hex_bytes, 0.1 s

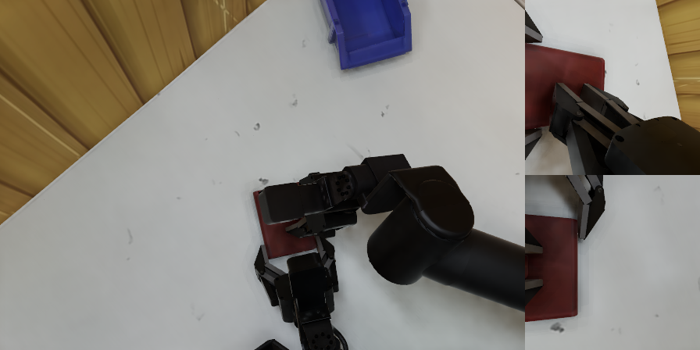R 49 948 129, -43 90 -9, -22 0 98, 25. L 44 969 88, -18 60 78, 98 0 22, 78. Camera 983, 0 98 20, 100 0 0

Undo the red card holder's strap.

7F48017E47F68E7813E3A8067E480881180780165B
